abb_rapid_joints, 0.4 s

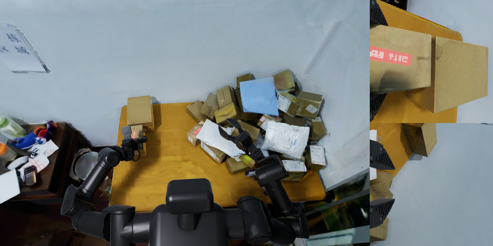R joints 10 -41 -22 -147 -32 47 22, 493 -221 319, 84 48 -25, 54 -77 33, 52. L joints -27 58 -26 -111 101 45 57, 551 295 106, 64 6 -76, 9 -100 0, 92. Camera -96 7 1278, 54 -2 -84, -5 -100 -1
T_ROB_R: MoveAbsJ [10.2,-41.4,-21.9,-147.0,-31.7,47.2,21.9], vmax, fine, tool0;
T_ROB_R: g_MoveTo 51.6;
T_ROB_L: MoveAbsJ [-27.0,57.5,-25.8,-110.9,101.3,44.7,57.4], vmax, fine, tool0;
T_ROB_L: g_MoveTo 92.1;

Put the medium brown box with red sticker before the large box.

T_ROB_R: g_MoveTo 49.9;
T_ROB_L: MoveAbsJ [-26.0,57.4,-26.6,-108.7,97.6,43.8,53.5], vmax, fine, tool0;
T_ROB_L: g_MoveTo 50.9;
